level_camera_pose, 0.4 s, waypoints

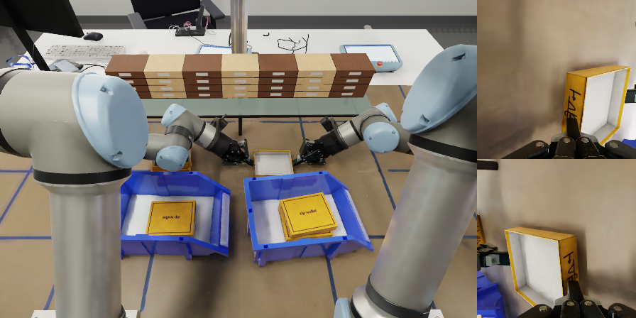R 197 736 570, -77 64 -8, 64 76 -8, 0. L 40 735 569, 77 64 -6, 64 -76 9, 0. Camera 759, 0 78 62, 100 0 0
R549684392423564492564576492000 L510684392577564494564424509000

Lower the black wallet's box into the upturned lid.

R538667393429570491567570522000 L495667392571571496569430483000
